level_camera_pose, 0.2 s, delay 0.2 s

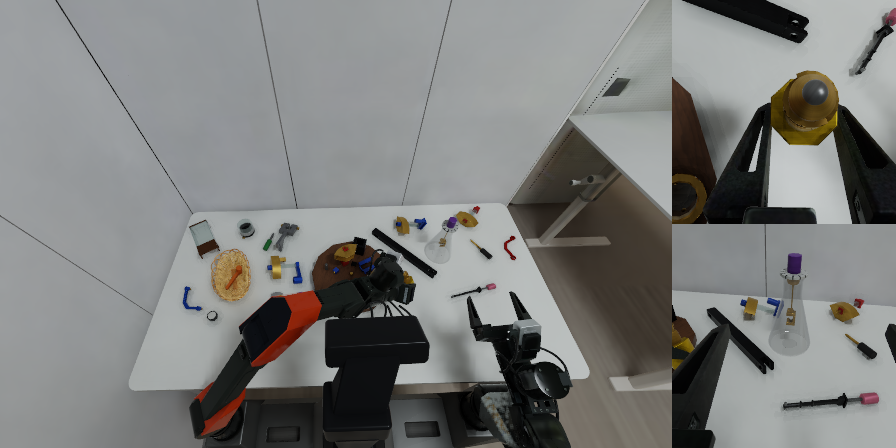R 342 635 271, -7 -10 99, 100 -5 6, 92. L 183 745 367, 68 58 45, 72 -40 -57, 33. Camera 831, -2 79 62, 100 2 0
R586659318493490599600495506092 L546686342568558545572460443033

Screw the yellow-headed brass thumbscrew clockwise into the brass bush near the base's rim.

R583660332491502600600497509086 L542683343571553547570444456000
